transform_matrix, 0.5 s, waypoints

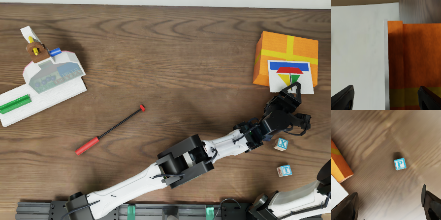R 329 -549 233, 33 -31 -89, -67 -74 1, 60. L 383 -388 83, 80 -60 -3, -1 3 -100, 62. Camera 27 30 892, 33 -1 -95, 1 -100 2
right matrix: 0.661 -0.672 0.335 0.329 -0.596 -0.741 -0.310 -0.549 0.456 0.005 -0.890 0.233; gripper: 0.060
left matrix: -0.597 -0.007 0.802 0.383 -0.802 0.032 -0.596 -0.388 -0.022 -0.999 -0.025 0.083; gripper: 0.062

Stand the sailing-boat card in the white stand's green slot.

right matrix: 0.666 -0.664 0.340 0.330 -0.590 -0.748 -0.305 -0.548 0.456 0.003 -0.890 0.233
left matrix: -0.595 -0.003 0.803 0.388 -0.803 0.020 -0.595 -0.391 -0.014 -1.000 -0.014 0.085; gripper: 0.000
